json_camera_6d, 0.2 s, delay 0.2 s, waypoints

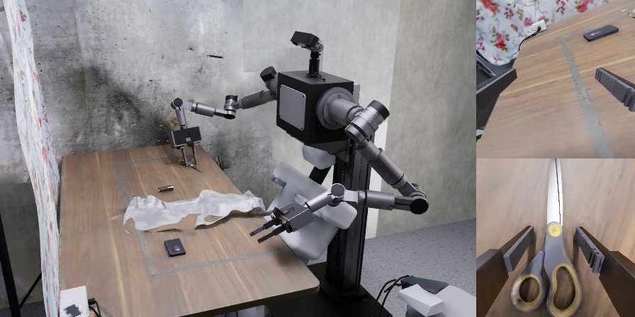R -233 23 2316, 21 98 6, -81 21 -55, 48. L 62 250 1492, -87 46 -18, -22 -4 98, 92. Camera 836, 0 -94 -34
{"right": {"position": [-0.233, 0.023, 2.316], "rotation": [0.554, -0.069, -0.830, -0.806, 0.205, -0.555], "gripper": 0.048}, "left": {"position": [0.062, 0.250, 1.492], "rotation": [-0.440, -0.887, -0.136, -0.218, -0.041, 0.975], "gripper": 0.092}}

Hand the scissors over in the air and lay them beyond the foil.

{"right": {"position": [-0.233, 0.027, 2.317], "rotation": [0.553, -0.070, -0.830, -0.807, 0.203, -0.554], "gripper": 0.047}, "left": {"position": [0.062, 0.249, 1.492], "rotation": [-0.440, -0.888, -0.135, -0.217, -0.040, 0.975], "gripper": 0.092}}
